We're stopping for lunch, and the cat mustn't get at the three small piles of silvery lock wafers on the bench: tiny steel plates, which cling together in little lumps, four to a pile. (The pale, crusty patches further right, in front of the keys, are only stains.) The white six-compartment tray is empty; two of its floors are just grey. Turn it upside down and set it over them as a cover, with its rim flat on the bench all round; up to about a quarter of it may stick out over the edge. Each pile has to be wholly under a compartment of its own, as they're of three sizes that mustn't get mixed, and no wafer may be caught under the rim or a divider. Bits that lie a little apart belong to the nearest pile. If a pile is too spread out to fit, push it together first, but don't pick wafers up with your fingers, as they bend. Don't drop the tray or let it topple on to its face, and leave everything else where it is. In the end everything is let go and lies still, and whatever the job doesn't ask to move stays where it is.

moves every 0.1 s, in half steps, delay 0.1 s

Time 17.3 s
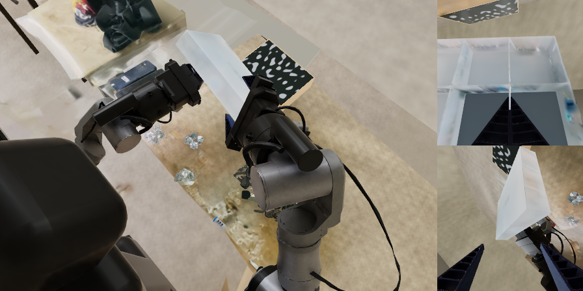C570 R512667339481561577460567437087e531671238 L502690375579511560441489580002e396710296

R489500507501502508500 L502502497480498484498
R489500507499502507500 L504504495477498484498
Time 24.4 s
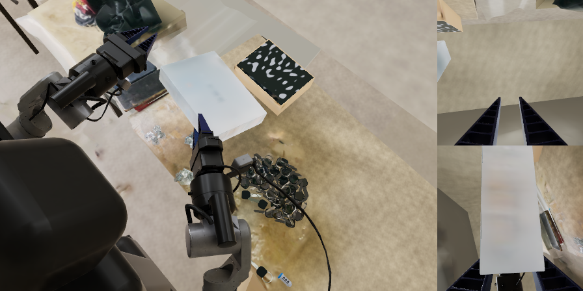C570 R490696338491521597475594477046e498703206 L461690399560522577422495563029e364699313

R456554460 L484474523503496505500
R472532475 L490482515
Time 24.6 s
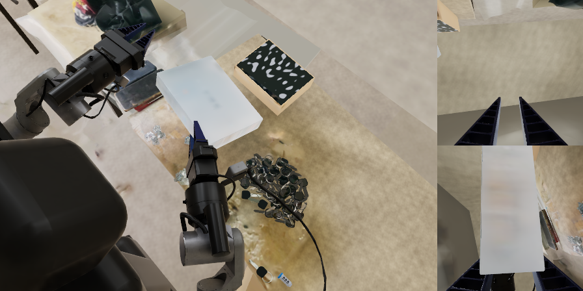C570 R487700335492520598476595479046e495703202 L460688401559523577422493562029e363698315

R472528475503498500490 L493486512500498503500
R471530472505500497490 L491486511
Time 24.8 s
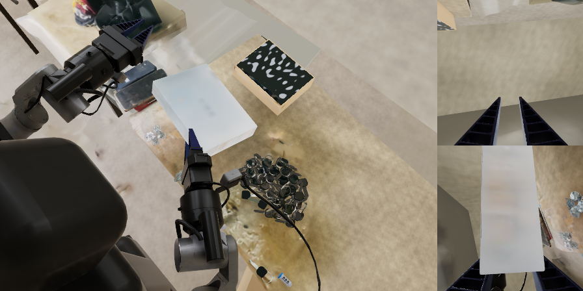C570 R485703332492519598477595479046e492703198 L459686402558523578421492561029e363697317

R465544470501500498490e473494460 L491482511
R473532476 L491488511502498501500
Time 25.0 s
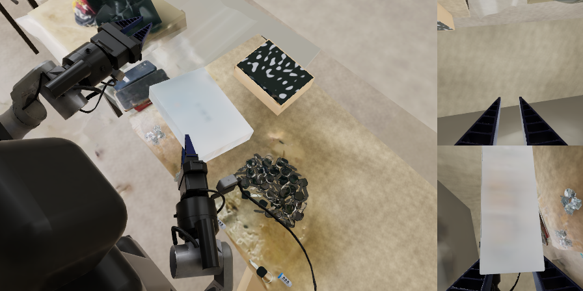C570 R482707330492518598478596481046e490702194 L458685403558524578421492561029e363696319

R481522482503498500490 L494490508
R484518485 L495492506
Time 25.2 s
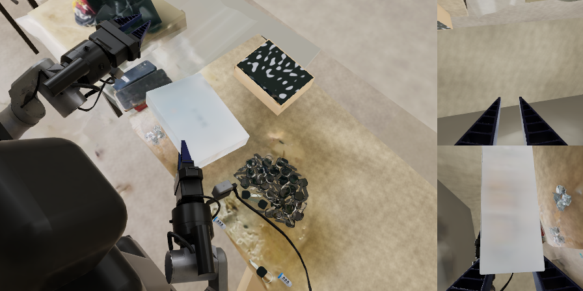C570 R480709327492517598478596482046e489702191 L458684404558524578421491561029e362695320

R484518488e490496487 L496492505500500503500
R486514489e486498489 L496494505
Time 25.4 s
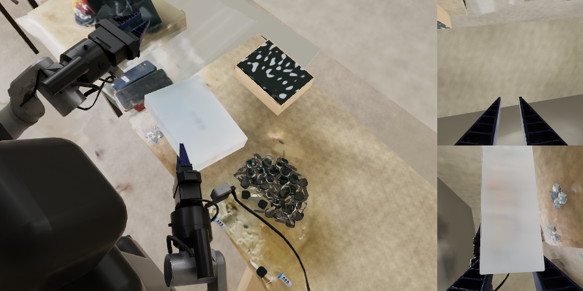C570 R478711326491516598478596482046e489701190 L457683404558524578421491561029e362695320

R489510491500500500490 L498492506e507504501
R491508493 L496496505e507506498
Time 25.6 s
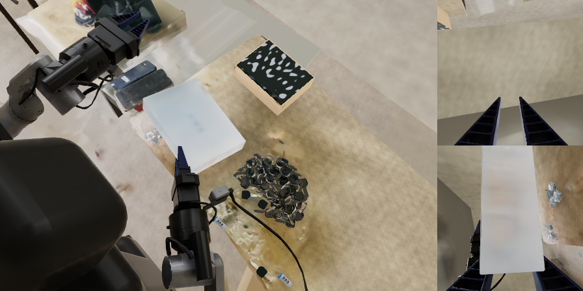C570 R477712325492516598478596482046e488701189 L457683405558524578421490561029e362695321

R489510491501500498490 L496496505
R491510493 L496498505
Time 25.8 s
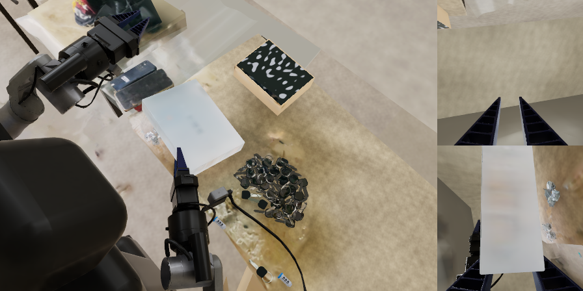C570 R477713325492516598479596483046e488701188 L457682405558524578421490561029e363695321

R489512491 L496498505
R492506494 L496498505
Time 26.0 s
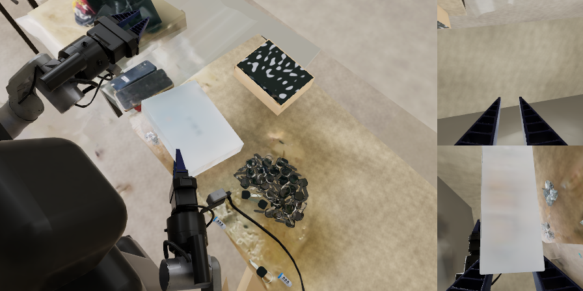C570 R476714324492516598479596483046e487701187 L457682405558524578421490561029e363695321

R494502498 L498500503
R496500499 L498500503
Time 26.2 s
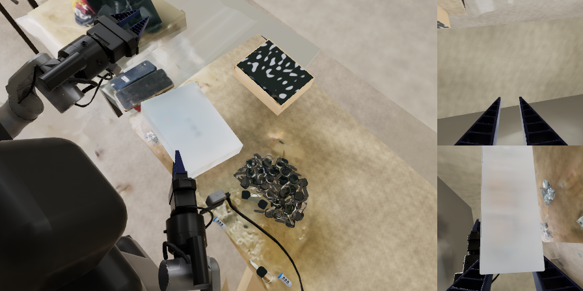C570 R476715323492516598479596483046e487700187 L457682405558524578421490561029e363695321

R496500499 L498500503
R496500499 L498500503
R496500499
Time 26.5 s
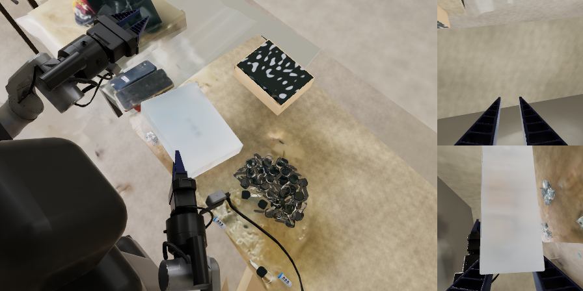C570 R476715323492516598479596483046e487700187 L457682405557524578421490561029e363695321

hold
hold
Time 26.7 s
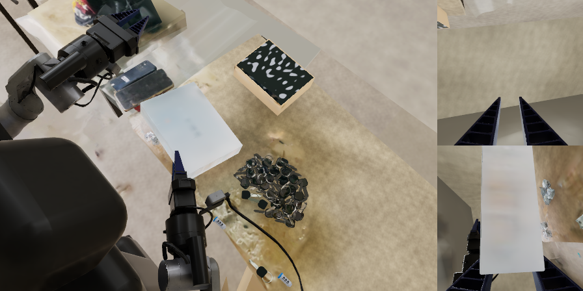C570 R475715323492516598479596483046e487700187 L457682406557524578421490561029e363695321

hold
R484516488
R472530478
R476534479
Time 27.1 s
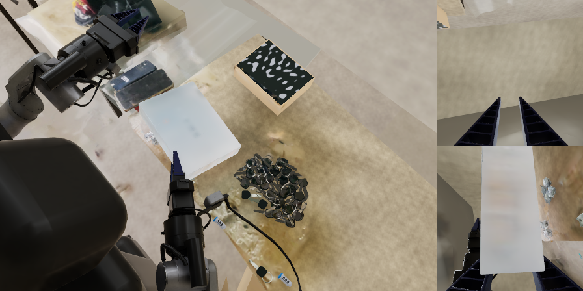C570 R474716322492515599479596484046e486700186 L457682406557524578421490561029e363695321

R484528485500500500490
R486526486
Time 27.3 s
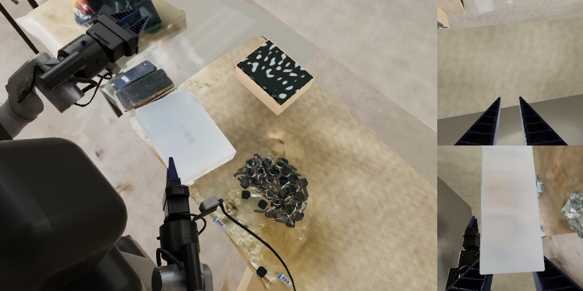C570 R471719320492515599479596484046e486699184 L457682406557524578421490561029e363695321

R482530483
R487524487
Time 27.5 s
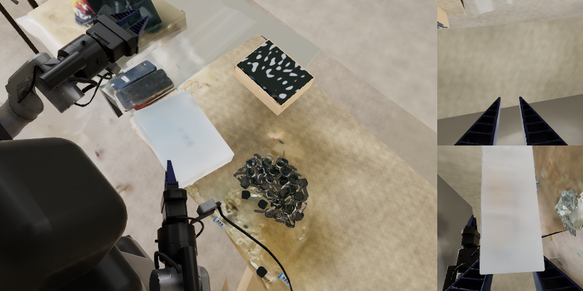C570 R470721319492514599479596484046e486699184 L457682406557524578421490561029e363695321

R490520490
R495518493500498500490e514498501
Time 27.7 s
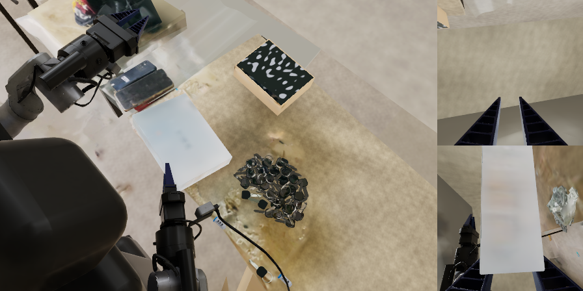C570 R469723318492514599479596484046e486699183 L457682406557524578421490561029e363695321

R498518496e518498504
R500518497
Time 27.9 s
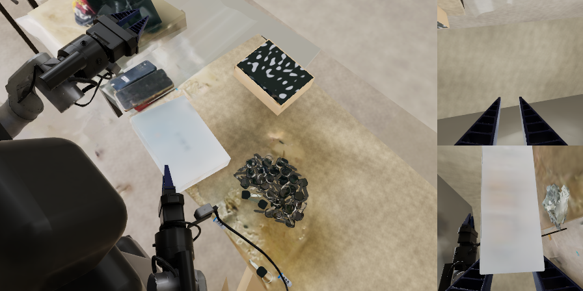C570 R468725317491514599479597484046e487698183 L457682406557524578421490561029e363695321

R497518498
R498516499
